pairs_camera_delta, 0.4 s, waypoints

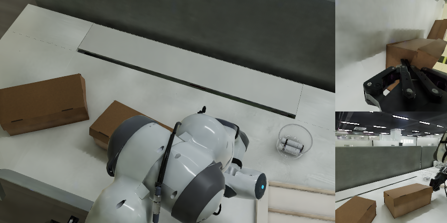R 21 191 1259, -66 -2 75, -57 -64 -52, 0. Camera 1253, 0 -50 -86

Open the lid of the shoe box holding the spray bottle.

position x=-7 y=-22 z=-33 rotation rx=-1.7 ry=-0.8 rz=+0.1 grip=+1
